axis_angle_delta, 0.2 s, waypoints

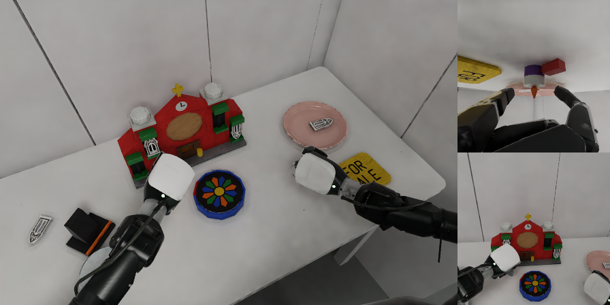R 438 -297 43, 58 -53 -62, 67 74 -1, 57, tips -11 110 179, -9 190 179, -9 118 108, -35 125 113, -59 129 105. L 506 72 111, 43 2 -90, 47 -86 21, 30, tips 8 124 181, 8 176 179, 12 122 112, 39 125 116, 64 129 106. Camera 92 140 789, 53 -28 -80, -46 -89 0

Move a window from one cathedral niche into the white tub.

right position: 0.0 0.0 0.0; gripper: 5.4; thumb: 0.0 0.0 0.0; index: 0.0 0.0 0.0
left position: -2.6 5.9 0.4; rotation: -0.33 0.73 0.60 12.6; gripper: 1.0; thumb: 0.0 0.0 0.0; index: 0.0 0.0 0.0
